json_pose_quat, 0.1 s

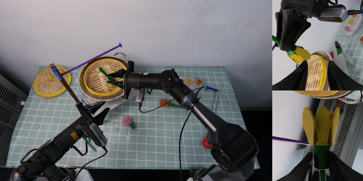R 329 83 330, 25 92 -30, -94 15 -31, 19. L 230 108 291, 76 -63 -17, -53 -44 -73, 26. Camera -17 -15 849, 50 1 -87, 1 -100 0
{"right": {"position": [0.329, 0.083, 0.330], "rotation": [0.524, -0.590, 0.549, 0.277], "gripper": 0.019}, "left": {"position": [0.230, 0.108, 0.291], "rotation": [0.045, -0.555, 0.528, -0.642], "gripper": 0.026}}

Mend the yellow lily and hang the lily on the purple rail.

{"right": {"position": [0.353, 0.085, 0.323], "rotation": [0.502, -0.530, 0.611, 0.306], "gripper": 0.000}, "left": {"position": [0.236, 0.109, 0.253], "rotation": [0.081, -0.571, 0.585, -0.570], "gripper": 0.027}}
